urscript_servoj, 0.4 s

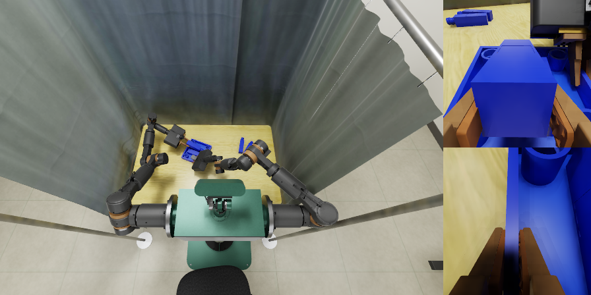R joints 3 135 92 63 123 18 -142, 410 180 23, 25 61 -75, 93 -38 0, 6. L joints -143 -96 75 -37 -51 113 101, 520 215 80, -35 -87 -35, -93 37 1, 29. Camera -133 2 1233, 48 -1 -88, 0 -100 1
servoj([0.0479, 2.3640, 1.6012, 1.0923, 2.1547, 0.3066, -2.4751]) # right
rq_move(233) # right
servoj([-2.4873, -1.6778, 1.3008, -0.6429, -0.8903, 1.9781, 1.7683]) # left
rq_move(153) # left

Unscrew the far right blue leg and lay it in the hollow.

servoj([0.0472, 2.3665, 1.6028, 1.0941, 2.1535, 0.3124, -2.4774]) # right
rq_move(255) # right
servoj([-2.4735, -1.6940, 1.3174, -0.6118, -0.8815, 1.9294, 1.8066]) # left
rq_move(193) # left
